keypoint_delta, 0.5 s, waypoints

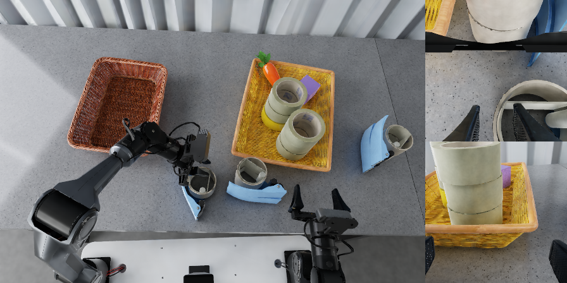R 310 771 195, 6 16 98, 99 8 -8, 100. L 10 815 274, 67 74 -8, -12 1 -99, 31. Camera 868, 4 92 40, 100 -4 0

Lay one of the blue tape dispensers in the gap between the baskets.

R500500500504500500496500500 L499504499501499503500500494
